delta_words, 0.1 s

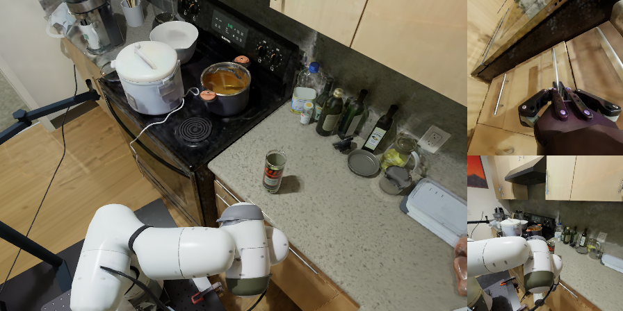R 9 1276 573, -7 37 93, 42 -83 37, 13. Camera 1528, 0 82 57, 100 0 0

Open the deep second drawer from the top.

R left 53 up 4 near 48 tipnear 9 ccw 3 tipleft 11 close 13
